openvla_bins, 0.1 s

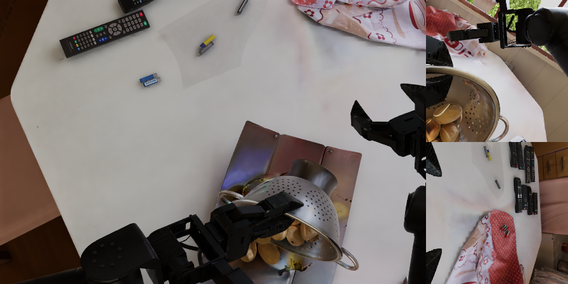R 318 -103 1048, -28 -61 74, 94 -34 8, 95. L 148 114 941, 86 -26 44, -8 79 61, 11. Camera 1210, 0 -22 -98

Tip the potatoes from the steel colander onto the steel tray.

128 128 128 128 128 128 255 128 127 128 132 130 127 0
